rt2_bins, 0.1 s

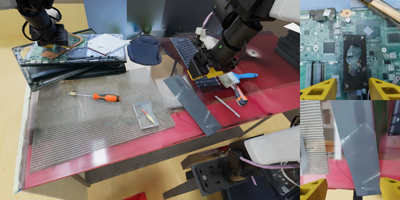R 263 -320 151, 16 10 -98, 10 -99 -8, 60. L 545 133 94, 47 -2 -88, -4 -100 0, 36. Camera -21 -29 463, 55 -25 -79, -26 -96 13

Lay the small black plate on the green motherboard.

0 128 128 128 128 128 128 93 119 130 139 128 127 128 141
